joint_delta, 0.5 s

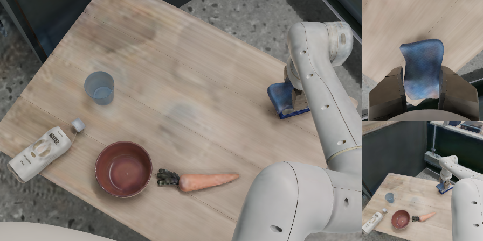R joints -3 61 24 48 -23 77 -98, 702 -246 95, 1 0 -100, 92 40 1, 53. Camera 150 -72 1332, 32 7 -94, 21 -98 0

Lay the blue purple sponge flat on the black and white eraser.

R492585468391516520385459
